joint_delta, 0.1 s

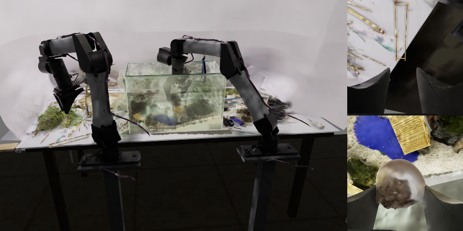R joints 49 129 128 -82 8 74, 289 38 132, 19 0 -98, -42 -90 -8, 61. L joints 47 91 81 -87 10 106, 171 498 148, 5 -21 -98, -85 -52 7, 42. Camera -911 157 578, 91 -9 -40, -10 -100 0

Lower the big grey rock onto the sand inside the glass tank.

R516541538512491528460 L500500500500500500501
